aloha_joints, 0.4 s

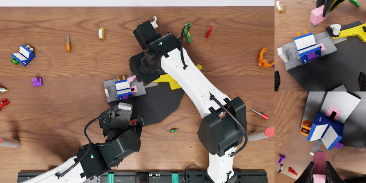R joints 31 118 106 -66 -21 88, 353 32 153, 0 41 -91, -82 -52 -23, 15. L joints -62 58 28 -13 -41 -33, 225 65 151, 84 -17 -51, -20 -98 1, 92. Camera 41 24 908, 32 0 -95, 0 -100 0
[-1.081, 1.012, 0.484, -0.224, -0.723, -0.579, 0.97, 0.545, 2.054, 1.857, -1.144, -0.367, 1.542, 0.15]

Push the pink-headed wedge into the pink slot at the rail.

[-1.088, 1.003, 0.458, -0.207, -0.732, -0.572, 0.98, 0.484, 2.123, 1.850, -1.185, -0.387, 1.790, 0.00]
